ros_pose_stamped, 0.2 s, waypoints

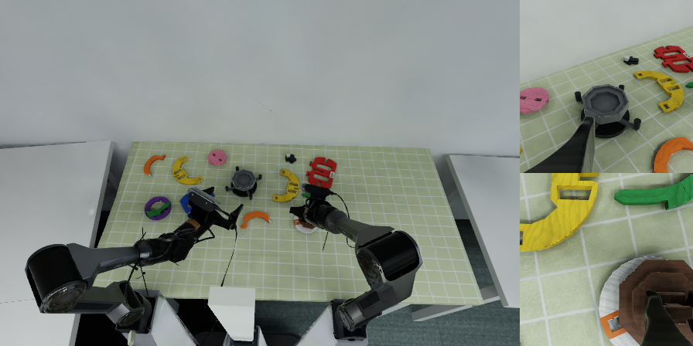R 307 -210 43, 41 -8 -91, -21 -98 -1, 21. L 288 68 170, 81 -49 -33, -52 -85 -1, 100. Camera -128 -32 944, 55 0 -83, 3 -100 2
right_pose: {position: {x: 0.3073, y: -0.2103, z: 0.0434}, orientation: {x: 0.971, y: -0.106, z: 0.212, w: 0.019}}
right_gripper: {position: 0.0215}
left_pose: {position: {x: 0.2875, y: 0.0675, z: 0.1702}, orientation: {x: 0.785, y: -0.223, z: 0.558, w: 0.151}}
left_gripper: {position: 0.1004}

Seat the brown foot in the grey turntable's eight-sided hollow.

right_pose: {position: {x: 0.3114, y: -0.2028, z: 0.0660}, orientation: {x: 0.972, y: -0.108, z: 0.210, w: 0.020}}
right_gripper: {position: 0.0000}
left_pose: {position: {x: 0.2877, y: 0.0686, z: 0.1700}, orientation: {x: 0.785, y: -0.223, z: 0.557, w: 0.151}}
